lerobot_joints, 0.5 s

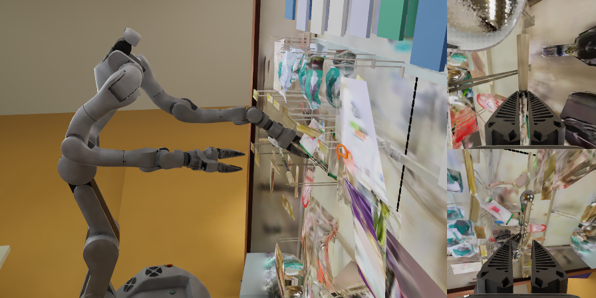R joints -103 3 10 -139 93 -23 -7, 444 -178 143, 95 23 -20, -19 -6 -98, 55. L joints 15 -8 19 -58 -99 -12 39, 830 17 74, 79 -17 -59, 60 -2 80, 21. Base. Camera 43 -1823 816, 18 92 -34, 98 -20 0
{"right_j1.pos": -103.3, "right_j2.pos": 3.3, "right_j3.pos": 9.9, "right_j4.pos": -139.3, "right_j5.pos": 93.4, "right_j6.pos": -22.7, "right_j7.pos": -6.9, "right_grip.pos": 46, "left_j1.pos": 14.7, "left_j2.pos": -8.0, "left_j3.pos": 18.7, "left_j4.pos": -58.3, "left_j5.pos": -98.7, "left_j6.pos": -12.2, "left_j7.pos": 39.5, "left_grip.pos": 17, "forward.pos": 0.0, "left.pos": 0.0, "turn_left.pos": 0.0}

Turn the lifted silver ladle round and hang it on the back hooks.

{"right_j1.pos": -103.3, "right_j2.pos": 3.3, "right_j3.pos": 9.9, "right_j4.pos": -139.3, "right_j5.pos": 93.4, "right_j6.pos": -22.7, "right_j7.pos": -6.9, "right_grip.pos": 47, "left_j1.pos": 15.7, "left_j2.pos": -7.0, "left_j3.pos": 21.2, "left_j4.pos": -61.2, "left_j5.pos": -96.6, "left_j6.pos": -11.1, "left_j7.pos": 40.6, "left_grip.pos": 0, "forward.pos": 0.0, "left.pos": 0.0, "turn_left.pos": 0.0}
